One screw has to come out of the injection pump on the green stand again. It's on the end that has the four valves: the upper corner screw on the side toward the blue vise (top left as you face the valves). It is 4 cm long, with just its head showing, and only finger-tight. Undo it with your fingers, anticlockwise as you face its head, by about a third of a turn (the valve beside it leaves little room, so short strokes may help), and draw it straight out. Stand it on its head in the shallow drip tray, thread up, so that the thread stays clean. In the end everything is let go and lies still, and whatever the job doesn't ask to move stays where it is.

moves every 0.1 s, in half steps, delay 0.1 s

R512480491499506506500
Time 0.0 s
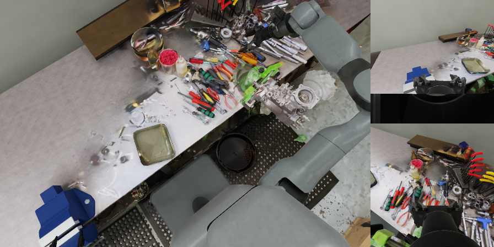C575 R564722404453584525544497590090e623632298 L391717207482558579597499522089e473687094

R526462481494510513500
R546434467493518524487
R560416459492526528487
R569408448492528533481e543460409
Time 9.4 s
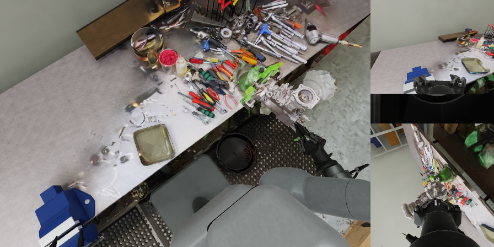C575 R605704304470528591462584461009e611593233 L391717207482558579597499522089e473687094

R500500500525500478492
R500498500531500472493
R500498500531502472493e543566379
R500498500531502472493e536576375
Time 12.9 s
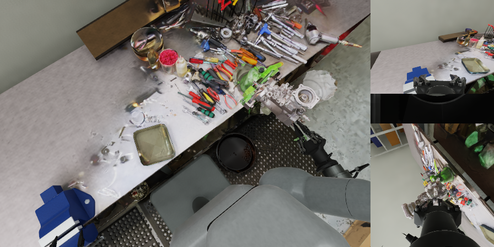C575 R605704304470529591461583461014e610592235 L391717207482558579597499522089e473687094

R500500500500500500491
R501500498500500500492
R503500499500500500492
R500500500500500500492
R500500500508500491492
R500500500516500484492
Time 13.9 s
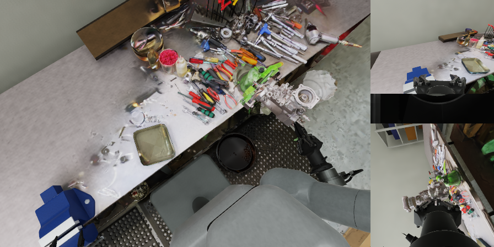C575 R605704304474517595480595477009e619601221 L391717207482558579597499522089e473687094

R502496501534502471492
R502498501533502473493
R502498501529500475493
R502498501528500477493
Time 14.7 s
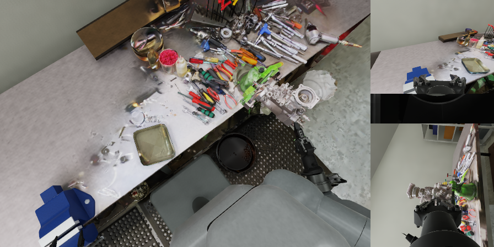C575 R605704304476493597514598511009e629625196 L391717207482558579597499522089e473687094

R509500494
R512500488
R518500483
R522500478
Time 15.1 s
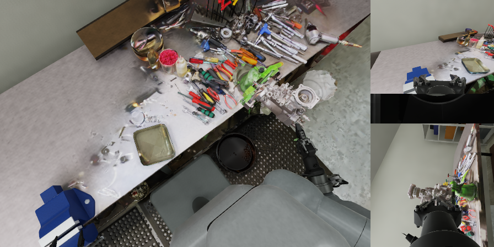C575 R606704302475491597513598512009e629625195 L391717207482558579597499522089e473687094

R524500475
R525500473
R523500477
R521502480
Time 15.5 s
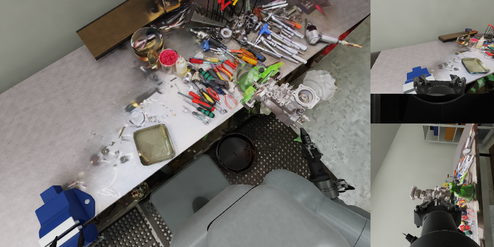C575 R611704298475491597513598512009e627624194 L391717207482558579597499522089e473687094

R513502487e488498486
R508502491e488500486
R505498496
hold
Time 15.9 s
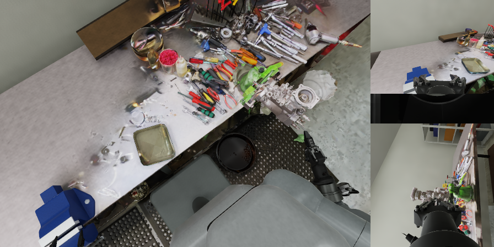C575 R613704295476492597513598512009e626624193 L391717207482558579597499522089e473687094

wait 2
R477506500497494505493 L518496513504504498494
R455512501497488510493 L537492527508510495494
R430520500495480516493 L565488546510516492484e497466493
R414524499494476517493 L582486558512520488487e491454492
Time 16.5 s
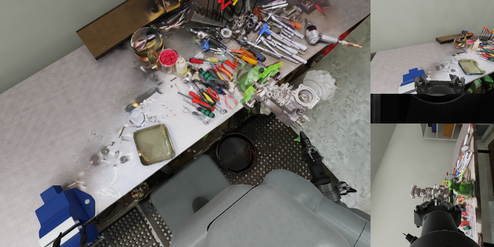C575 R608706295470492595509599511009e627625194 L396716211487556582598496518083e472687094

R396526498492472521493e531534511 L595488567510524487480
R385524496492470525493e533544508 L599488572511526486486
R380516493493470526493 L604486575512528484480e454470503
R375514490493468526493 L603484574510528483486e443460505
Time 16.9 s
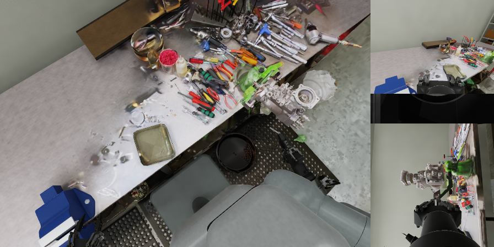C575 R587711294453492588493600505009e634632197 L415712225507548587599485500060e467682093

R372508488493466526493 L602488571507526481480
R371502485494466529493e539576517 L601486573509526482486
R370496483494464529493e536584514 L603486574509526482480
R377488484497466528493 L604484572510526480487e403478537
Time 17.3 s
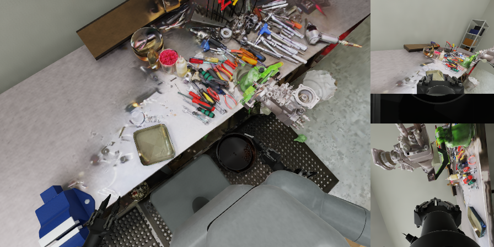C575 R561714291435487575475597496009e643644203 L435709240529540587594472481038e453678097

R373482482498466527493 L603482569510528480489e395472546
R371478481497466528493 L603488569508526479495
R371472481495464527493 L603486569509526477500
R374470480496464526493 L604486567509526477500
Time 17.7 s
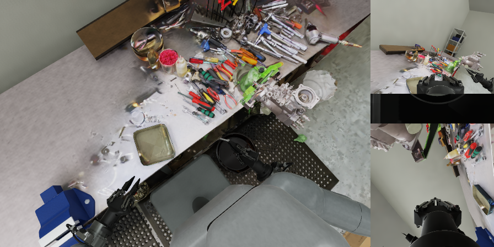C575 R536712288423477559461591484009e650664211 L456705255550527582584461462025e432674108

R374466480498462527493 L600486567509524477500
R375464483497462528493 L598486566509524477500
R386466487497464524493 L589488558510522480500
R396468491499468521493 L578492552510518483500
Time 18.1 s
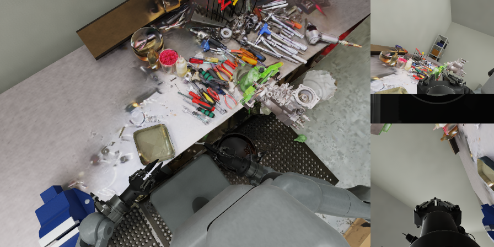C575 R511707284415465539452582469009e652688226 L477700269567511574569453445025e409670130

R426476495500476516493e466602533 L554496537507512488500
R448480497500484512492e467576508 L537500524502508492500
R477490503500496507492 L515500514
R495492501 L504500505
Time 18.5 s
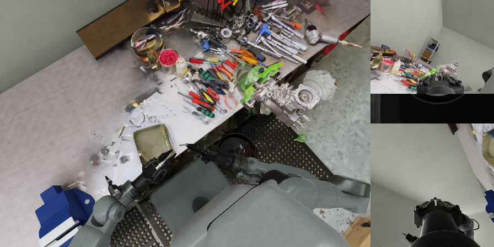C575 R497704283414457527450577461009e646707234 L488699276573502568560450437025e400669148

hold
hold
hold
L509502512
L522504522
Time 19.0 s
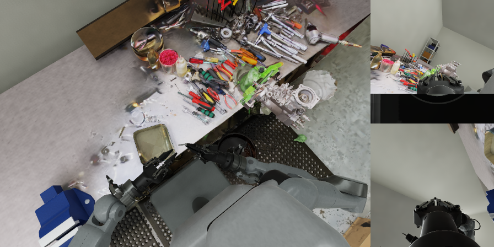C575 R497703283414456527449577461009e646708233 L488699277573502568560450437025e399669150

L530502523
L530502523
L527500521
L522500518
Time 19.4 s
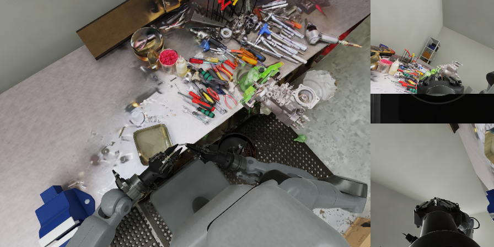C575 R497703283414456527449577461009e646708233 L493700282573502568560450437025e397669158

L510500511
L502500504
L499500502500500500475
L500500500501502498475
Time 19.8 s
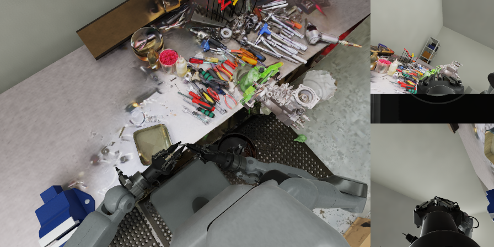C575 R497703283414456527449576461009e646708233 L495700284573502568560450437020e396669162

L500500500501502498485
hold
hold
hold
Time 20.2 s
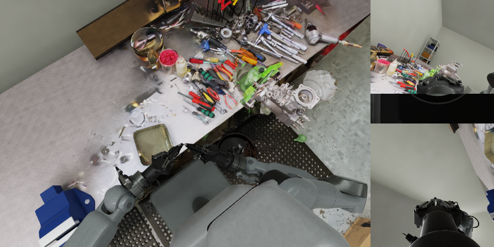C575 R497703283414456527449576461009e646708233 L495699284574501567559450437005e396669162

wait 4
R500500500500500500514
R500500500500500500514
R500500500500500500512
hold
hold
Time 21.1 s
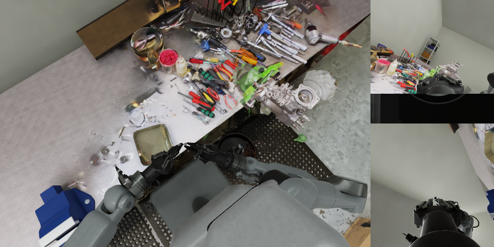C575 R497703283414456527449576461021e646708233 L495700284574501568559450437005e396669162

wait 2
R512508496500498500509 L480510502498500508496
R526514492500500500509 L458522503495500516496
R534524490499500497514 L429544513492498528496
R535526488499500497509 L417562518490498536496
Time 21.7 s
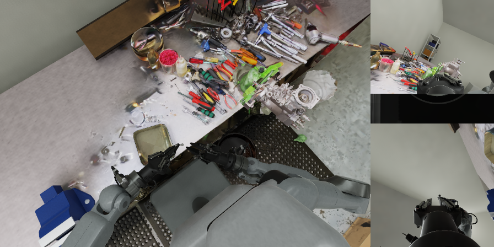C575 R500704282415455526448576461031e647706233 L490703284574509567562453437005e396668160

R532524489499500497513 L415582526490496540496
R528522491499500497509 L421598530489496542496
R516514493499500497505 L435612531488498544496
R505508499e508486519 L444616531488500544496
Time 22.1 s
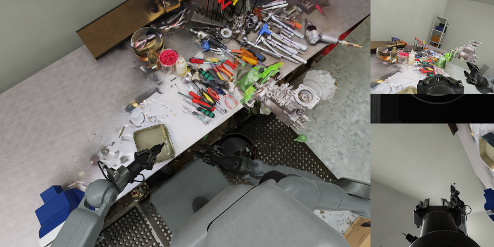C575 R506707280414456527449576461044e649700231 L475721289566535566575469442005e396666162

Re506490525 L451616531487500541496
R499504497 L450618533487498541496
R499502497 L453610528487498537496
L456600523488500535496
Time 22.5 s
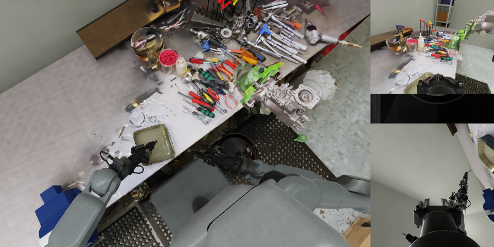C575 R507708280414456526449577461044e650699234 L465745296551559563582489444005e395665174

L463572515492500525496
L473548510494500517496
L481526505497498510496
Re503496511 L495510501
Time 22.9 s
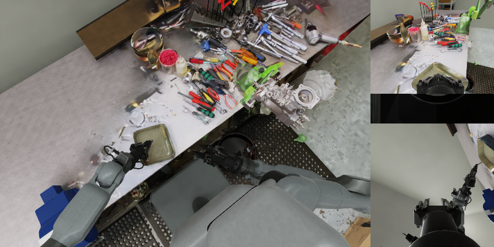C575 R507708280414456527449577461044e650698234 L459757299541569559583499444005e395665183

Re503498511 L497504498
L498504499
L498502499
L499502497
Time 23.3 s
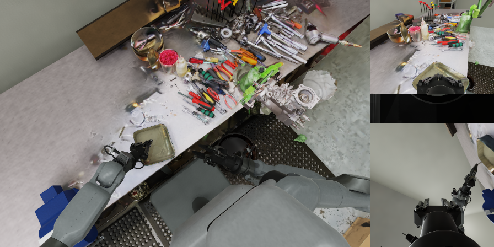C575 R507708280414457527449577461044e650698235 L458758299540570559583500444005e395665184

hold
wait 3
L500516500
L500534500
L500544500
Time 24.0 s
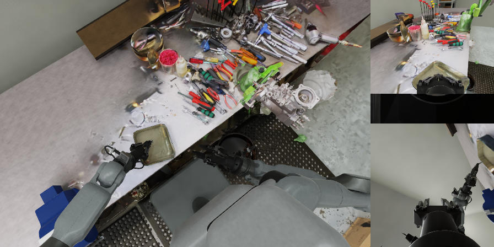C575 R507708280414457527449577461044e650698235 L458760299540570559583500444005e395666184

L498542499
L497532501
L499524502
L501516503
